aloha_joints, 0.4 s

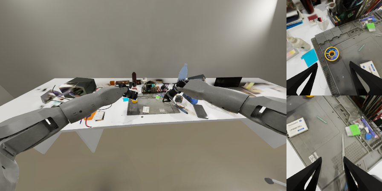R joints -85 -41 94 73 -58 -45 35, 767 -138 76, 28 43 -86, 84 -54 0, 52. L joints 74 44 -80 -85 96 43 -24, 786 155 95, 62 -25 -74, -38 -93 -1, 80. Torso joints -502. Base. Camera 152 61 557, 81 0 -58, 0 -100 1
[1.292, 0.775, -1.392, -1.480, 1.672, 0.753, -0.424, 0.89, -1.482, -0.707, 1.641, 1.272, -1.005, -0.781, 0.619, 0.58, -0.502, 0.000, 0.000, 0.000]

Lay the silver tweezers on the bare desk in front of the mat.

[1.292, 0.775, -1.392, -1.480, 1.672, 0.753, -0.424, 0.89, -1.482, -0.707, 1.641, 1.272, -1.005, -0.781, 0.619, 0.57, -0.502, 0.018, -0.007, 0.000]
